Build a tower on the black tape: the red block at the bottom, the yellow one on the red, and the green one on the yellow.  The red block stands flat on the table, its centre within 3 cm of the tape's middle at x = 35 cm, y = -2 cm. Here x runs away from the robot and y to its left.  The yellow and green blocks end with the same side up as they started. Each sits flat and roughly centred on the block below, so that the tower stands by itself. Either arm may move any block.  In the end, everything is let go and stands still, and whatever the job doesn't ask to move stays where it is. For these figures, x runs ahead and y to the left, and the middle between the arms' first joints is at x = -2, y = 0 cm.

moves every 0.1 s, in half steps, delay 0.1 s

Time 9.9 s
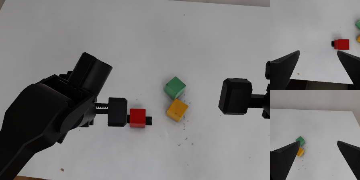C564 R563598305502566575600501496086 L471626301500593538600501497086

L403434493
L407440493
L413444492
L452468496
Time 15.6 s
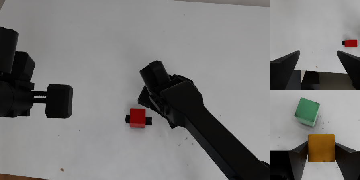C564 R529653312520592533588497453044 L448610300502593538600500496086

R449462486500462500490
R449464486500462500490
R451464486502462500490
R451464484500464500490
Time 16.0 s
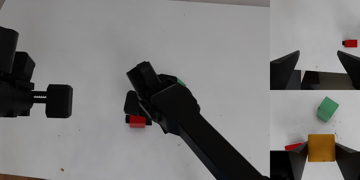C564 R519646309510593536598497479044 L448610300502593538600500496086

R449462484500466500490
R469476488500480500490
R490490497500492500490
hold
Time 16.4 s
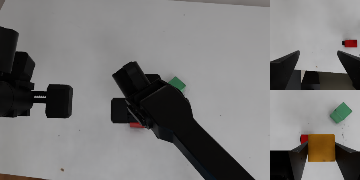C564 R510640306503593538600498498044 L448610300502593538600500496086

hold
hold
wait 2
R490506501
R480512501
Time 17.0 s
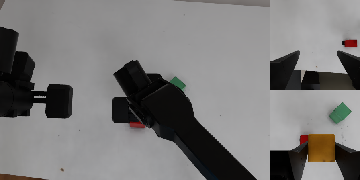C564 R511640306503593537600498497044 L448610300502593538600500496086

R476514500
R478512502
R478512502
R476514502
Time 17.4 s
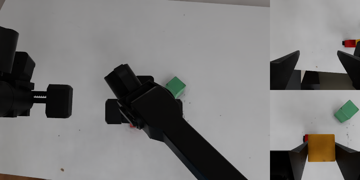C564 R506643306503593537600498498044 L448610300502593537600500496086

R478514502
R480516501
R484520501
R490524501
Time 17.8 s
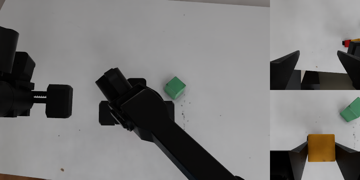C564 R502646306503593537600498498044 L448610300502593537600500496086

R496516500502502500524
R500506500502502500524
R500504500498500500523
hold
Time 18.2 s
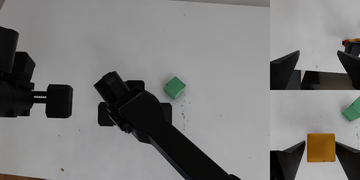C564 R501649306503592538600498497066 L448610300502593537600500496086

hold
hold
hold
hold
R501472486500502498521
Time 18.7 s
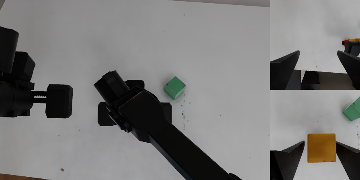C564 R501649307503593538600498497066 L448610300502593537600500496086

R500442474500504500521
R499418480502510500510
R499412488500516500500
R500444496502512502500
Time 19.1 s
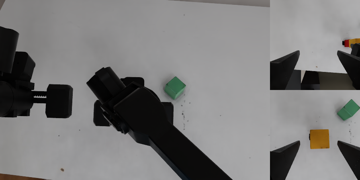C564 R501637303505592538600497493087 L448610300502593537600500496086

R502482498
hold
hold
hold
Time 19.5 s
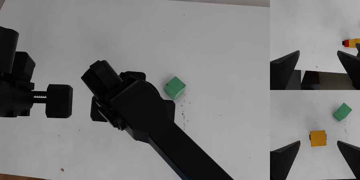C564 R501632303506592538599498489086 L448610300502593537600500496086

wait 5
R509504513498508500500
R536520552498534498500
R575538591498562500500
R606552610500582500500
R622558607500586500500
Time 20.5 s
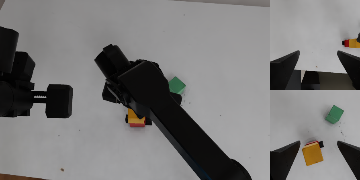C564 R511638315517592534592497461086 L448610300502593537600500496086

R617556586502576500500
R580538550502550500500
R534516520500520500500
R502504504
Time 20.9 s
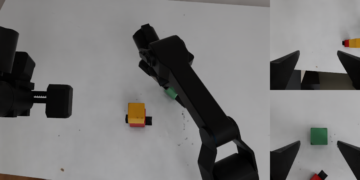C564 R531648330532592524566497425086 L448610300502593537600500496086

R496500498
hold
hold
hold
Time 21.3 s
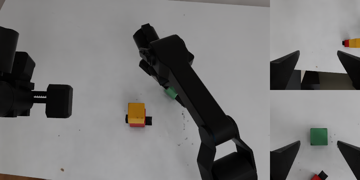C564 R531648330532592523566496425086 L448610300502593537600500496086

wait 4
R502508502
R508518505
R508524505
R508522505
R508522505
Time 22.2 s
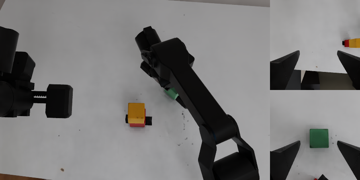C564 R532651330532592523566496425086 L448610300502593537600500496086

R507522508
R507522508500498500483
R509524507500498500483
R508526505500498498495
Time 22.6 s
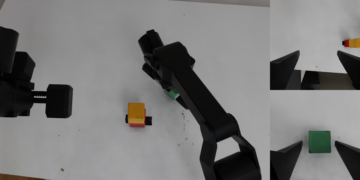C564 R533655332531592524566497425068 L448610300502593537600500496086

R508524505500500498508
R504514504500500500460
R502504502500500500460
R500500500500500500460
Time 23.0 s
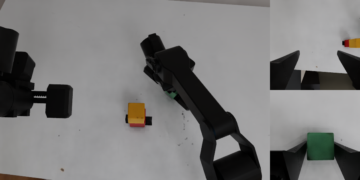C564 R534659332532592524567496425048 L448610300502593537600500496086

R500500500500500500460
R500500500500500500460
R500498502500500500460
R491476491500492500490
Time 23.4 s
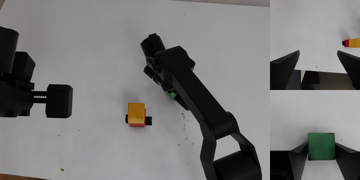C564 R534659332532592523567496425044 L448610300502593537600500496086

R485454481500486500490
R476448470500474500490
R471454466502466500490
R469460464500462500490
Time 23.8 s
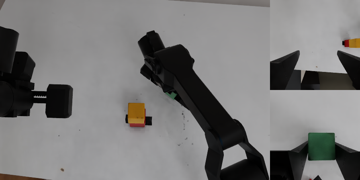C564 R531651328528592527575496434044 L448610300502593537600500496086

R469460464500462500490
R469458464500464500490
R469460464500464500490
R467460464500462500490
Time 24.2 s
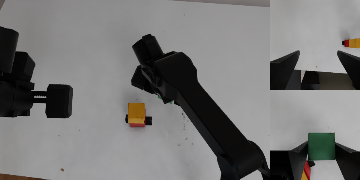C564 R526644322521592533588497453044 L448610300502593537600500496086

R469458462500462500490
R469458462500462500490
R469458464500464500490
R469458462500466500490
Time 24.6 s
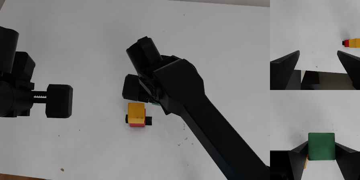C564 R518634314510593537598497481044 L448610300502593537600500496086

R467456460500468500490
R480474475500482500490
R493490492
hold
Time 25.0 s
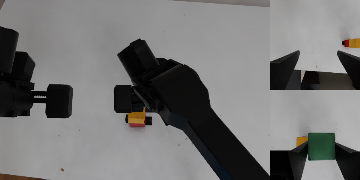C564 R513628308503593537600498499044 L448610300502593537600500496086

hold
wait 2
R492504501
R480508497
R476512496
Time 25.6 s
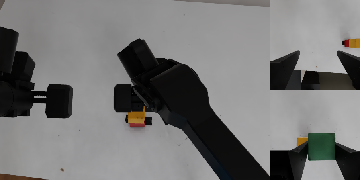C564 R512628308503593537600498498044 L448610300502593537600500496086

R476508496
R476510496500498500490
R476510496
R478510496
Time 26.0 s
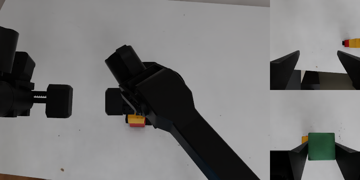C564 R507630307503593537600498499044 L448610300502593537600500496086

R478510496
R476514496
R478514498500498500490
R484518497
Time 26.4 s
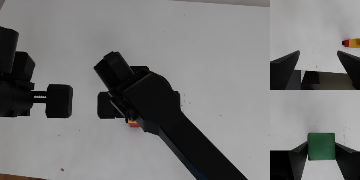C564 R503633306503593537600497499044 L448610300502593537600500496086

R490524497
R494516498500500500524
R498506500500500500524
R500502500500500500523
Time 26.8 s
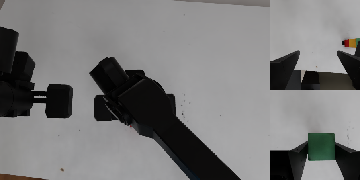C564 R501636306502592538600497500053 L448610300502593537600500496086

hold
hold
hold
hold
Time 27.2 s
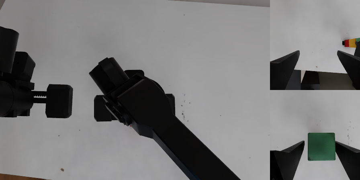C564 R501636306502592538600498500066 L448610300502593537600500496086

hold
R503470486500500500520
R506440473500500500520
R534426475512494501510
R563432481522488502500
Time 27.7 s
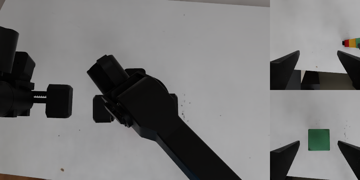C564 R502628303502592539600498500088 L448610300502593537600500496086

R577442490530484502500
R580444492532482504500
R580444492532482504500
R580444492532482504500
